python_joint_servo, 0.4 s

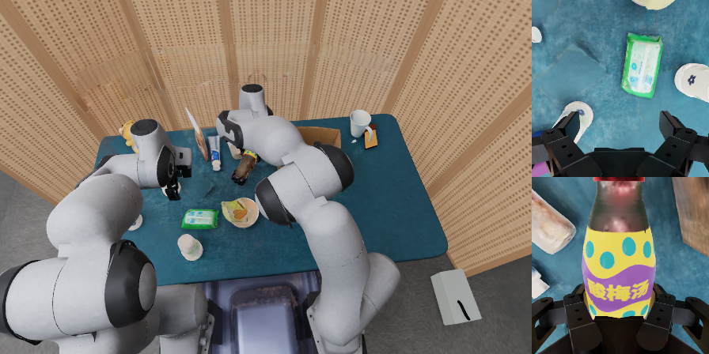R joints 39 33 -20 -99 22 122 -8, 587 5 112, -14 8 -99, -48 -88 0, 58. L joints 2 -16 0 -150 0 134 44, 415 262 205, 0 1 -100, -100 -4 0, 85. Camera -99 -30 1120, 50 -2 -86, -6 -100 -2
right.servo_j([0.682, 0.583, -0.355, -1.725, 0.377, 2.133, -0.144])
right.gripper.move(0.058)
left.servo_j([0.040, -0.282, -0.008, -2.613, 0.001, 2.332, 0.774])
left.gripper.move(0.085)

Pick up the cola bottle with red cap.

right.servo_j([0.971, -0.014, -0.484, -2.266, -0.356, 2.381, 0.444])
right.gripper.move(0.018)
